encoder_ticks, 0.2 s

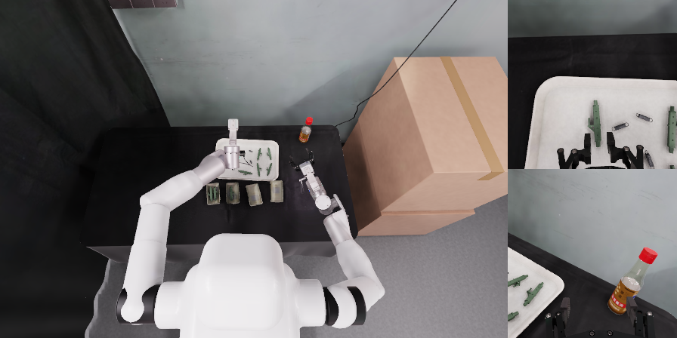R joints 12 35 -26 -80 15 -6 -1, 598 -234 118, 95 30 -10, 32 -88 35, 71. L joints -75 6 101 -47 -123 21 45, 645 55 51, 57 2 -82, 4 -100 1, 20. Camera -4 -22 1184, 45 -1 -90, 1 -100 1
2184,2451,1752,1135,2219,1978,2032,71,1200,2113,3193,1513,653,2285,2561,20

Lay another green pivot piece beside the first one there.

2184,2451,1752,1135,2219,1978,2032,71,1205,2097,3198,1548,660,2290,2540,21
